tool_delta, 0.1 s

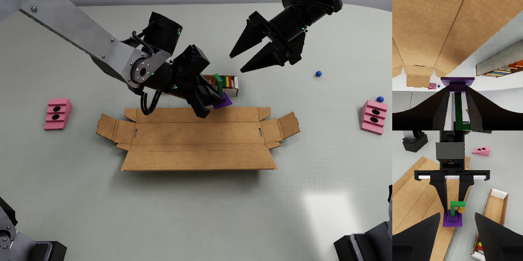R 92 326 450, -80 53 -29, -34 -1 94, 50. L 44 403 421, 73 62 28, -35 -1 94, 22. Camera 471, 0 78 62, 100 0 0

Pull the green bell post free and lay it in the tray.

R500500500500500500499 L499501499499499500489
